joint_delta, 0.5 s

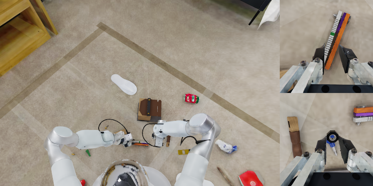R joints 23 63 -115 86 -20 6 -30, 373 -189 72, 0 1 -100, 16 99 1, 21. L joints -3 -62 98 -78 -65 -1 6, 360 -16 51, 8 -61 -79, -96 -26 10, 25. Camera 80 -30 1531, 43 -2 -90, -1 -100 2

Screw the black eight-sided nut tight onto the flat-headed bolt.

R533419457508445541551479 L517479430491373633455499
